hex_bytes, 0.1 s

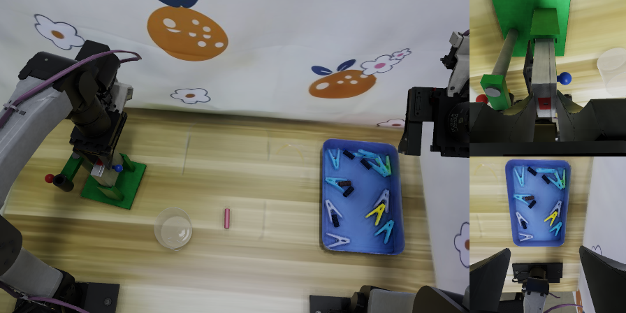R 333 561 247, 2 91 42, 100 0 -4, 87. L -260 708 275, -1 100 -2, 97 0 -23, 23. Camera 862, 1 93 37, 100 -1 0

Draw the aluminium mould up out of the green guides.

8008008008008008000007DE7FD7CB8037DD801FFF
